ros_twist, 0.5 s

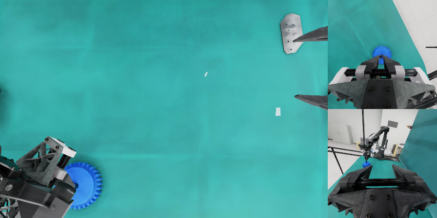R 0 -182 298, 0 100 -3, 98 1 18, 70. L -169 185 104, -18 -37 -91, -86 51 -3, 11. Camera -133 2 686, 20 1 -98, 0 -100 -1

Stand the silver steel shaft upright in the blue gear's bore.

right_twist: {linear: {x: 0.000, y: 0.000, z: 0.000}, angular: {x: 0.00, y: 0.00, z: 0.00}}
right_gripper: {position: 0.070}
left_twist: {linear: {x: 0.000, y: -0.001, z: -0.009}, angular: {x: -0.07, y: 0.06, z: -0.01}}
left_gripper: {position: 0.000}
